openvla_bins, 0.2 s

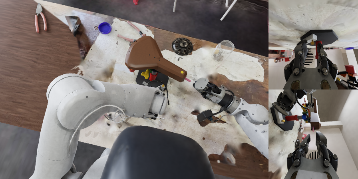R 265 -24 697, -83 -52 20, 2 -38 -92, 18. L 108 4 856, 16 -17 97, -95 -30 10, 31. Camera 868, 0 -32 -95

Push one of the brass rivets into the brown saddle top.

128 128 128 128 128 128 39 128 128 131 128 128 128 64
